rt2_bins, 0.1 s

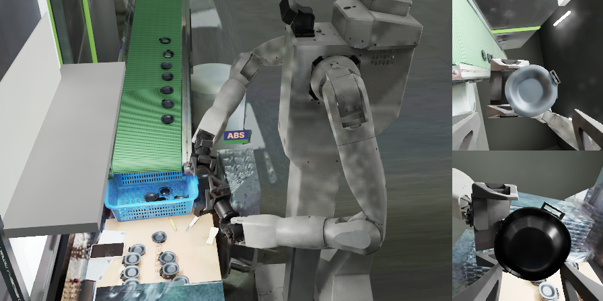R 435 26 321, 2 100 -4, 98 -2 21, 54. L 409 86 320, 41 -86 31, -18 25 95, 84. Base. Head -6 61. Camera 435 1464 1418, -5 -82 -56, -100 6 0

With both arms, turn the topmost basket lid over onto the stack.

0 128 128 128 128 128 128 118 126 122 127 128 129 126 18 128 128 128 128 128
